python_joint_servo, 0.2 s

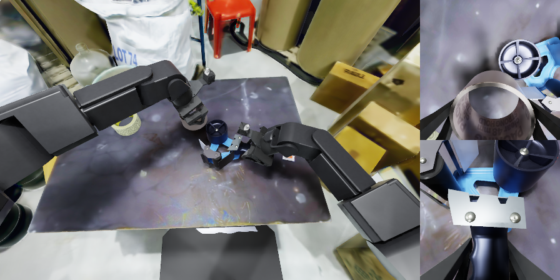R joints -10 22 26 -89 -24 44 57, 463 -94 56, 20 50 -85, 92 -39 -1, 40. L joints 51 -28 -72 84 57 -6 -68, 569 72 138, 13 -24 -96, -85 -52 2, 83. Torso joints 20. Base. Camera 212 24 613, 48 0 -88, -4 -100 -2
right.servo_j([-0.171, 0.379, 0.449, -1.553, -0.412, 0.767, 0.991])
right.gripper.move(0.040)
left.servo_j([0.885, -0.480, -1.263, 1.467, 0.989, -0.097, -1.194])
left.gripper.move(0.083)
torso.move(0.020)
base.move(0.000, 0.000, 0.000)

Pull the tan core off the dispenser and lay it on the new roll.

right.servo_j([-0.184, 0.380, 0.449, -1.539, -0.417, 0.772, 0.989])
right.gripper.move(0.000)
left.servo_j([0.885, -0.539, -1.246, 1.467, 0.997, -0.102, -1.184])
left.gripper.move(0.072)
